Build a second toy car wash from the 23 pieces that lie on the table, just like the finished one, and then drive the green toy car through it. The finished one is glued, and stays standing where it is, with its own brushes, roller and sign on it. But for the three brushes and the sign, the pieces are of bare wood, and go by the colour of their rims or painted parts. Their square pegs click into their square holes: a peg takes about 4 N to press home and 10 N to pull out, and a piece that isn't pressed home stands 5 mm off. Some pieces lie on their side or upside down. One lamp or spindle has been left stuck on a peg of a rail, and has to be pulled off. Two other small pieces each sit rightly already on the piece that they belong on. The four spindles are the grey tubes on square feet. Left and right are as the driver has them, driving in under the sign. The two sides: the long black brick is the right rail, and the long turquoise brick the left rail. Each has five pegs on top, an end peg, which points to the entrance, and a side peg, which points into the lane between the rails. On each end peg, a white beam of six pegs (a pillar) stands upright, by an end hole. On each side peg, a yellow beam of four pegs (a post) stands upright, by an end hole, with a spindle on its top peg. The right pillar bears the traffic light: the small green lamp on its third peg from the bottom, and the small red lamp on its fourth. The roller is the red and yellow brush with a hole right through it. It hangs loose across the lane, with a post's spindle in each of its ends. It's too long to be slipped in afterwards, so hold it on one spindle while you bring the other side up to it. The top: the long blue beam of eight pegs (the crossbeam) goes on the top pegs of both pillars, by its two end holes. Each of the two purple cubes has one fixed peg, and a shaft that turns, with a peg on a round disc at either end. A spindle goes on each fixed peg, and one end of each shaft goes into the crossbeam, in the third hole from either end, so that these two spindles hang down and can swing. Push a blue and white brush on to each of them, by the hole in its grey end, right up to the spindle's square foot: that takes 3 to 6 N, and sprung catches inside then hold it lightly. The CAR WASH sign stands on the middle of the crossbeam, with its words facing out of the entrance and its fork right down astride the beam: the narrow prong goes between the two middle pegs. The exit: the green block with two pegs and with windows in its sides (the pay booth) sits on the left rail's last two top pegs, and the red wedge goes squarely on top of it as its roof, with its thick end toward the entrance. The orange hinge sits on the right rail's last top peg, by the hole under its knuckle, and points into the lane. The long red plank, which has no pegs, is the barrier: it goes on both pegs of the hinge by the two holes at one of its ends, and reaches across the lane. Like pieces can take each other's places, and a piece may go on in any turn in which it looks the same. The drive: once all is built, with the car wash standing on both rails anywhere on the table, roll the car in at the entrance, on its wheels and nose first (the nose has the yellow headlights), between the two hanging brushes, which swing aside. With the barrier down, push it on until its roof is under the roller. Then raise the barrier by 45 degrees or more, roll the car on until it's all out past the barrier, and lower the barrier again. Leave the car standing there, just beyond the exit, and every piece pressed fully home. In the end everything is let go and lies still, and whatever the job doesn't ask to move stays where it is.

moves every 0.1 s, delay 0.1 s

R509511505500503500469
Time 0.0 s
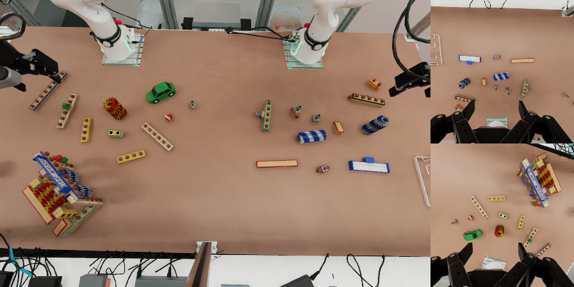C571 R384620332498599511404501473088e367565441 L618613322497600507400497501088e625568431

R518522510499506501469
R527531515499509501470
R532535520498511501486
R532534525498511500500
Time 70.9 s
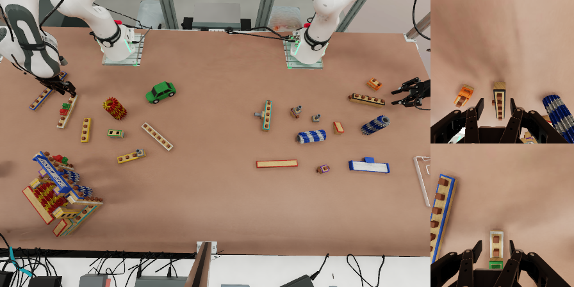C571 R314726393501600499599499484058e375570430 L716721385451586513475501403057e665587418

L498503499
L498502500
hold
hold
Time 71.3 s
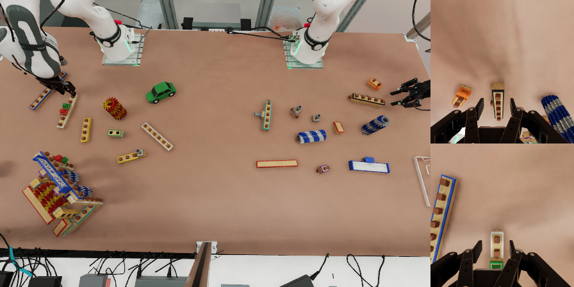C571 R314726393500600500599500484058e376570430 L716721385451586512476500403057e666588417

hold
hold
hold
hold
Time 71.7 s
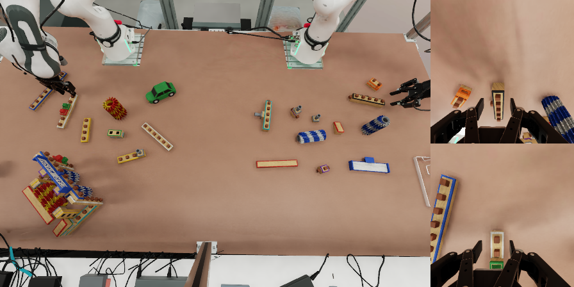C571 R314726393500600500599500484058e375570429 L716722385451586512476500403057e665588417

hold
R500509500 L497506501
R501518501 L493513502
R499522502 L490519502
R495521503 L489521503
R492514502 L492517502
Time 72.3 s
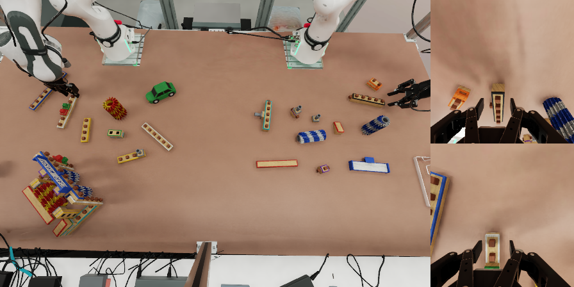C571 R316731393502600499599498484058e374572426 L713725386451586512477500403057e665588417

R491510501 L493516501
R493507499 L495514501
R494506499 L495514500
R494505500 L496512500
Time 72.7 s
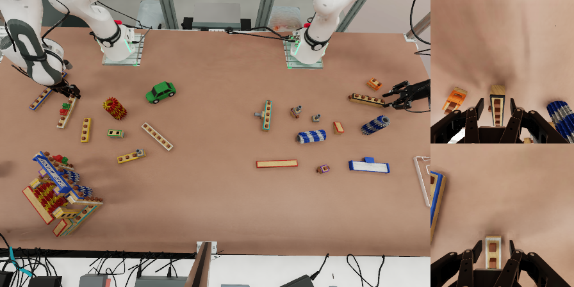C571 R315733393502600499599498484058e374574422 L711729386451586512477501403057e665588416

R494504501 L497511500
R494502501 L497511500
R494502501 L498509500
R495501500e501502496 L498510500
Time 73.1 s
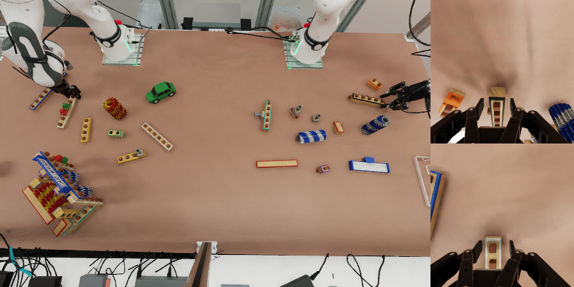C571 R315734393501600500599499484058e374575421 L710731386451586512478501403057e665589416

R495501500e501502496 L497510500
R495501500 L498509500499503500500
R496501501 L499507500499503501500
R498500500 L500505500499503501500
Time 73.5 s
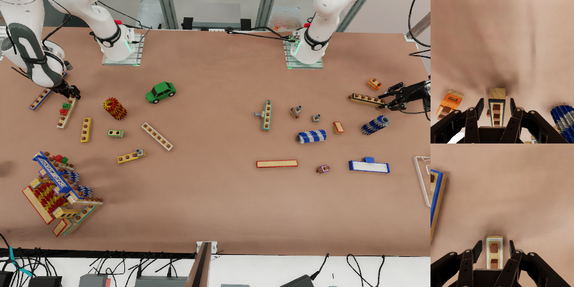C571 R314734393501600500599499484058e374575420 L709732387452587512478502403057e665589415

L500504499498503501500
L501504499498502501500
L501504499
L501504500
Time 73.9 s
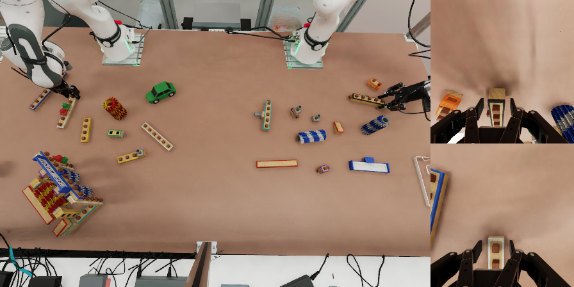C571 R314734393500600500599500484058e374575420 L709732386451586512477501403057e665589415

L501503500
L501502500
L502501499
L502499499
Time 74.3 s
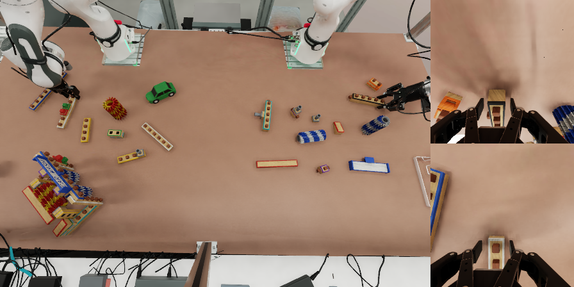C571 R314734393500600500599500484058e374575420 L709734387451586512476500403057e666590415

L502499499
L502499499
L501499498
L501499498
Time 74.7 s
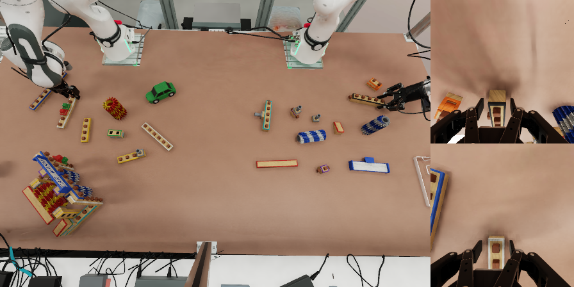C571 R314734393500600500599500484058e374575420 L709734387451586512476500403057e666590415

hold
hold
hold
hold
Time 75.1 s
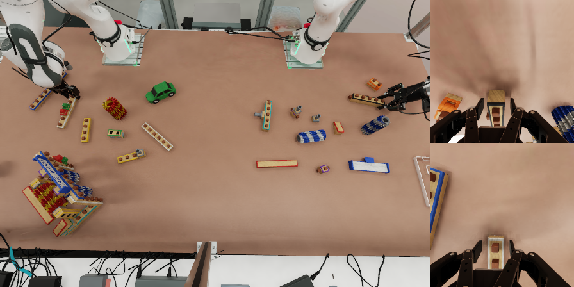C571 R314734393500600500599500485058e374575420 L710733386451587512476499403057e666590415

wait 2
R500500501500501500460 L499500501501500500460
R500500501500501500460 L499500501501500500460
R501500501500501500460 L499500501501500500460
R501500501500501500460 L499500501501500500460
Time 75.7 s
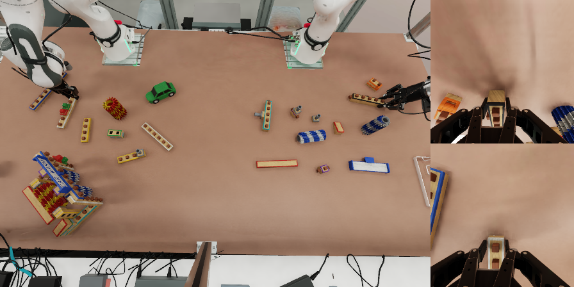C571 R314734393500600500599500485032e374575420 L710733386451587512476499403032e666590415

R501500501500501500469 L499500501501500500467
R501500501500500500469 L499500501501500500467
R501500501500500500469 L500500501501500500467
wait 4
L499484501
L498469501502500501490
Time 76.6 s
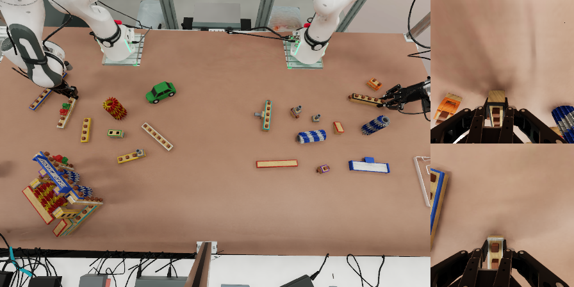C571 R314734393500600500599500484032e374575420 L709733386451586512476500403032e666590415

L499465501
L494456499505499501490
L488451498507498501490
L482447496509498501490
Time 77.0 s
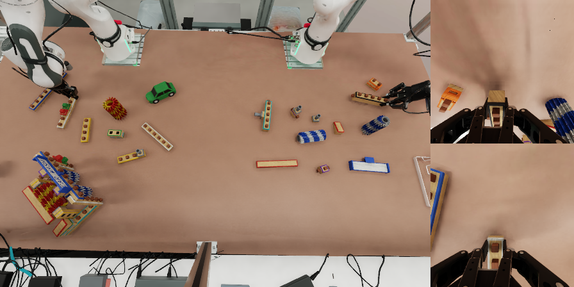C571 R314734393500600500599500484032e375575420 L708725384448584513478502402032e664587416

L486458497507499500490
R501483501 L481452492509499501490
R501467501500500498490 L477445487511498502490
R510448493500498493490 L467441481514497503490
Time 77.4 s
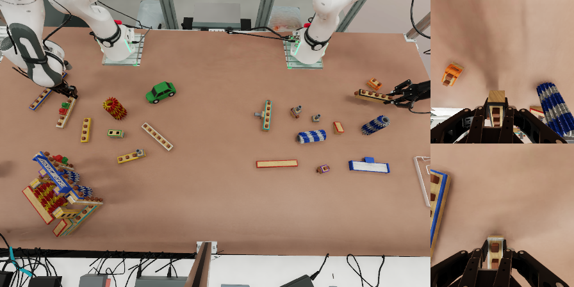C571 R311729394497600502599503484032e376573425 L700711379444580520482512402032e659583418

R524437484500497487490e541483556 L460440476515497503490
R529437478500496484490e549494543 L458453477514498502490
R524435473502496486490e554503529 L459467480512499501490
R513433468502495490490e554509517 L461478483511499501490
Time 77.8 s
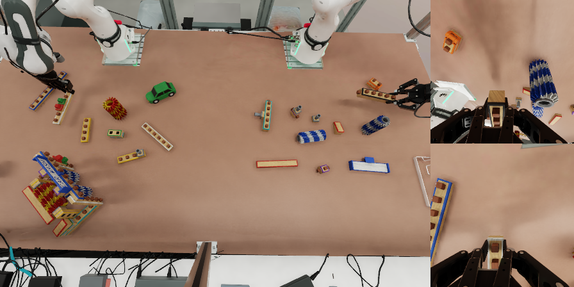C571 R320719392515599500598486485032e381569435 L688698371440575528485523404032e655582417

R500446473503496498490 L473486490507499500490
R496449478504496500490 L472490489507498501490
R497451482504496499490 L469491487507497501490
R500446482504496497490 L462492483508497502490
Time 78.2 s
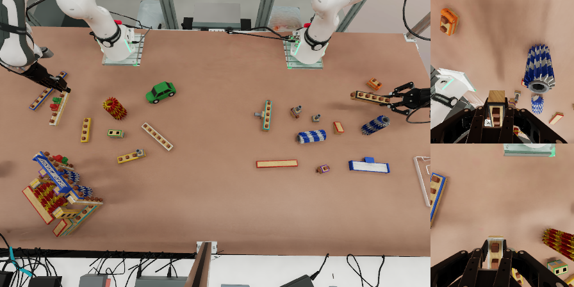C571 R324706386523597501597478487032e389570439 L678696367439572534485532406032e651582415

R497453483503496498490 L468493484506497502490
R500453480503496498490 L466494482506497502490
R504453478503496497490 L464495482507497503490
R509449475503496496490 L459495480508496503490
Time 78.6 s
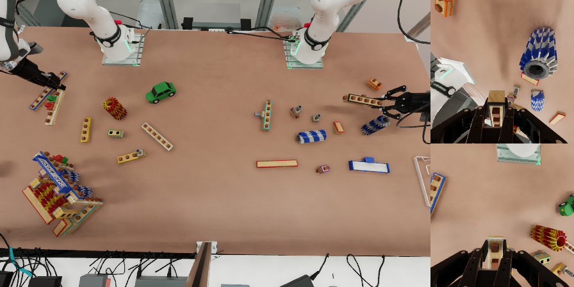C571 R327697381530595503595471490032e391570440 L667695363438568539487540409032e649582413

R505455479503497498490 L468496483506497503490
R509460475503497498490 L466497483506497502490
R514465472503496497490 L464496484507497502490
R521466468504496496490e498501494 L458495483508496503490
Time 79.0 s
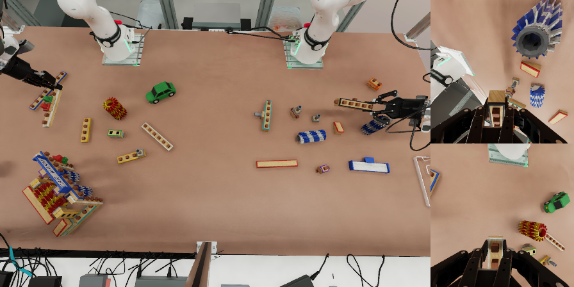C571 R332688376536593504593465491032e391570441 L657695359436564543488547412032e647584410

R517471472503496497490e497501493 L466495486506497502490
R520476468503496495490 L464495487506497502490
R523481466502497494490 L462495487507497502490
R528483461502497491490 L457493487508496503490
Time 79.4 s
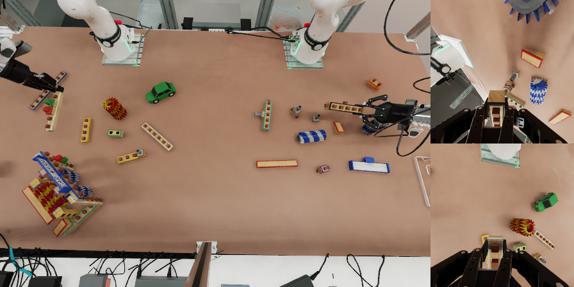C571 R339684369539592507592461493032e390570440 L645694356434559547489553416032e644585408

R522484466501498492490 L465494489506497503490
R524483464500498491490e472495491 L464495490507498502490
R526483464500498490490 L461495491508497502490
R532483461500498489490 L456494491509497502490
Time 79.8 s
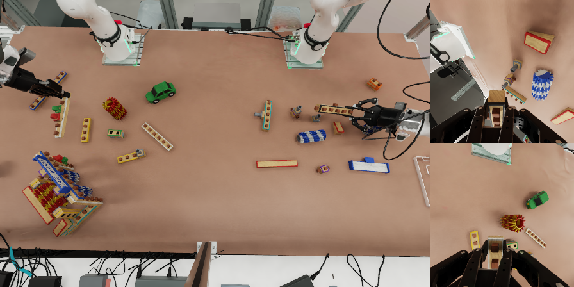C571 R348684362545589510589455494032e385569439 L634694354433555550489560421032e641586406

R526483466500498491490 L464495492507497502490
R529482467500498490490 L463495493507498502490
R531482467499498490490 L461494494507497502490
R536483466499499489490e480501488 L455494495509497502490
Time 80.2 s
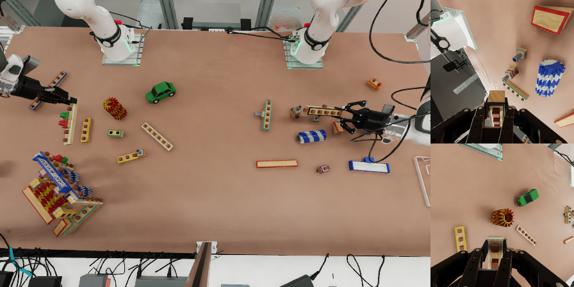C571 R357684356552585512586448496032e379568437 L622693353432550554490567426032e638587404

R529483471499499491490e487502489 L464494496507498502490
R530484473500499492490 L462495498507498502490
R533485476501498491490 L460494499508498502490
R539486475501498490490 L455493500509497502490
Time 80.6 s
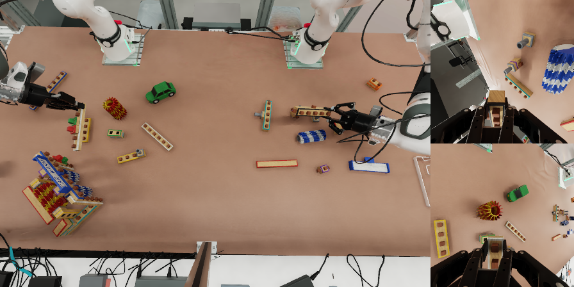C571 R368683349559580511580440497032e376568435 L610693353431544558490572432032e635588402

R530488480501498493490 L463494500507498502490
R531490483502498494490 L462495502507498502490
R534493485502498494490 L460494505508498502490
R540494484503497493490 L455493506509497502490
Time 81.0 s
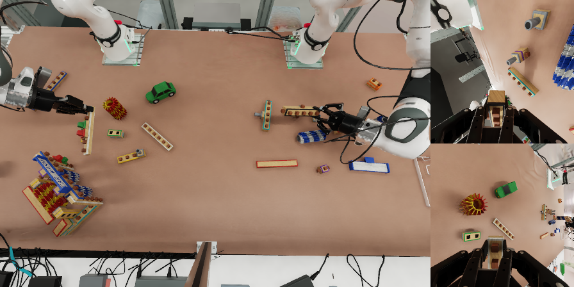C571 R379681345567574511574433499032e376569433 L598692354431539561489578438032e632590400

R530497487503497495490 L463494506507497501490
R530499489503497495490 L462495509508497501490
R532500490503497495490 L460494512508497501490
R539500491503497493490 L455494514509497502490
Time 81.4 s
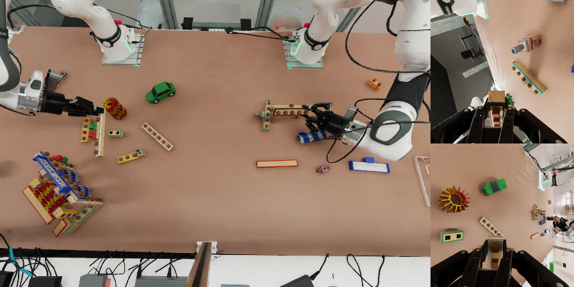C571 R391679343572568512568427499032e378570431 L587692355431534564489583445032e629591399

R530501492502497495490 L463494512507498502490
R532502495502497495490 L462495513508498501490
R534502497502497494490 L461495514509498501490
R540501499502496493490 L457494516510497501490
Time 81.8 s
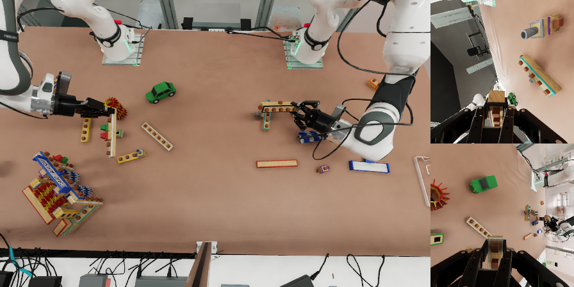C571 R402679343577562513563422499032e380571430 L576691359431528567489587452032e626591399

R532503500501496494490 L465495514507497501490
R533505504501497494490e508505493 L464495517508498501490
R536505507501497493490e507504495 L462495518508498500490
R541505510501497492490 L457495520509497500490
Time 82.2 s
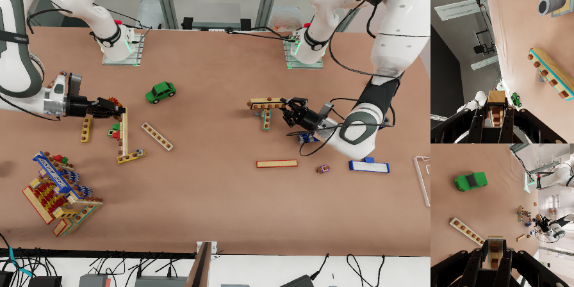C571 R413678344581557515558418499032e382571430 L565690363431521570488591460032e622592398

R533504508500497493490 L465496516507497500490
R533502509499497493490 L464497518507497500490
R535501511499498492490 L463498519508497499490
R541500514499498491490 L459498521509497499490
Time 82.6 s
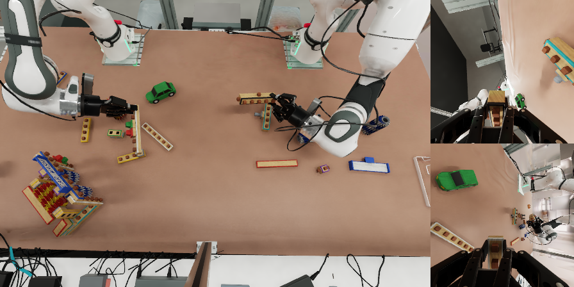C571 R424679347585551516551414500032e383572430 L554689369432515572487594469032e619593398

R534500513499498493490 L466500517507497499490
R536500517499497492490 L465500520506498499490
R537498518498498491490 L464499521507498499490
R541497521498498490490 L461498524508498499490
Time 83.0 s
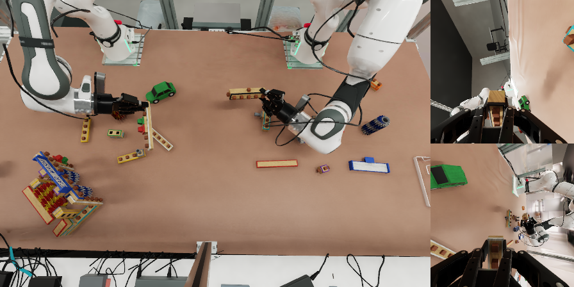C571 R434680351588544518545411500032e385572431 L544688375433508574487596477032e615594398

R533497518499498492490 L468499520507497499490
R533497520499498492490 L469500524507498498490
R535496521499499491490 L470500527507498498490
R539496524498499490490 L467499531508498498490
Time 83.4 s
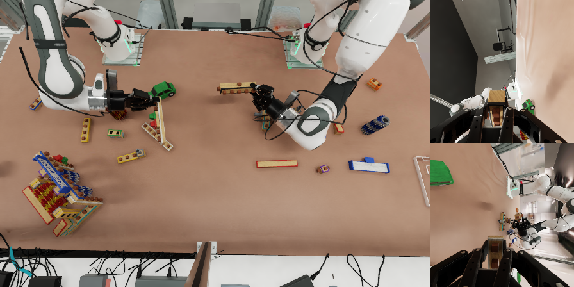C571 R445680357591537519538407501032e386572432 L535688382435502576487598486032e612595398

R531496520498499492490 L474499525506497498490
R529498524498499492490 L474499519505497498490
R529497527498499491490 L475499513505498498490
R532498532498499489490 L472498511505498498490
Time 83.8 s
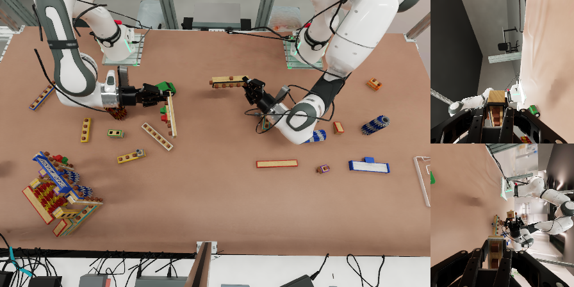C571 R454680364593530519530405502032e387572433 L527688389435497576487599493032e609595398

R525498527499499491490 L477500507504498499490
R526498528499499491490e499499501 L478500503502497499490
R528497527499499490490e502501500 L480500497501497499490
R531496527499499489490 L480499494501497499490
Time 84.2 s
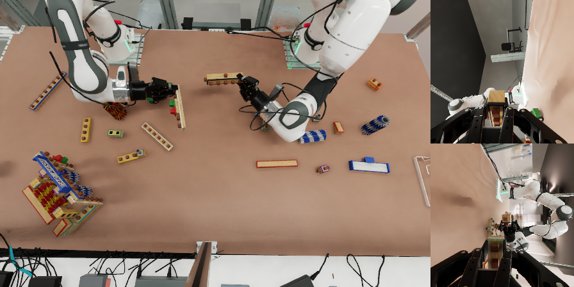C571 R462681373595523519523403502032e389572434 L522687392436494576488599497032e607596398

R523496521499499491490 L483499493
R521497513499499492490 L487500494
R519498506499499493490 L490501495
R520499503499499493490 L492501496499497499490
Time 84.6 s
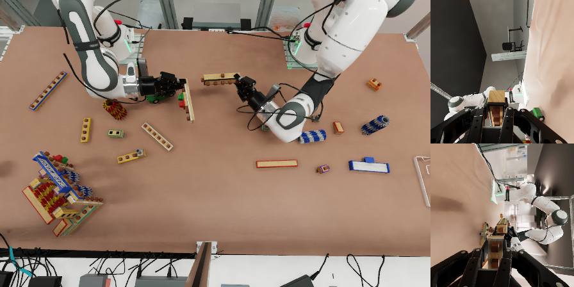C571 R469681379597517519517401503032e390572435 L520687391436494577488599498032e606597397

R519502502499499494490 L492500496499497499490
R516506501499499495490 L494499497
R514508500499499497490 L496499499
R513508499
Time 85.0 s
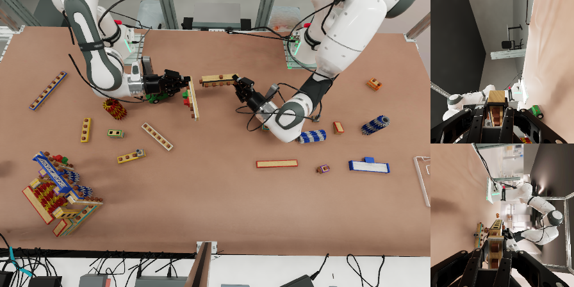C571 R474680380597514519513401503032e391572435 L518687390434495575488599497032e606597397

R513507498
R514506498 L502498500
R515507498 L502498500
R514507498 L502498500
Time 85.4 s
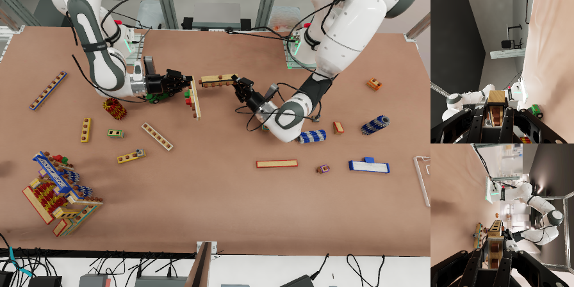C571 R475680381597512518512401502032e392573435 L517688390434495575488599497032e606597397

R512508497 L502498500
R510508496 L502498500
R508509495 L501498501
R508508495 L501499502
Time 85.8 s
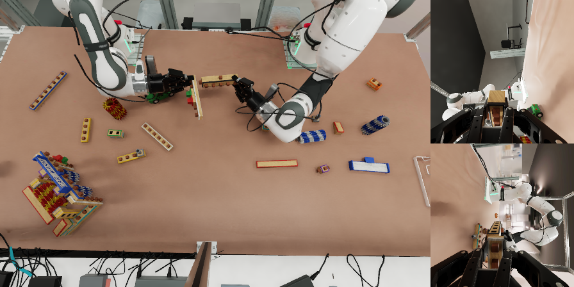C571 R477680381597512519512401502032e393573435 L518687389434495575489599496032e606597397

R507508495 L501499502
R507508495 L501500503
R505506497 L501500503
R502503498 L501500503
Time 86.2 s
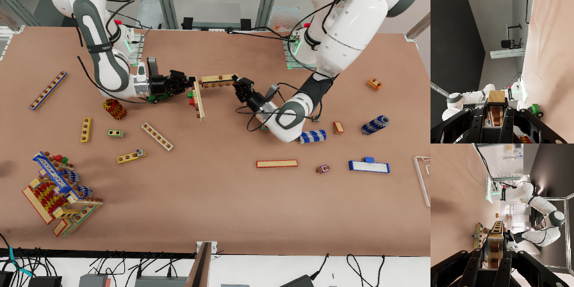C571 R479682380597513520513401504032e395574434 L518687390434495575489599497032e606597398

L501500502
R497497499
R497495499
R497495499
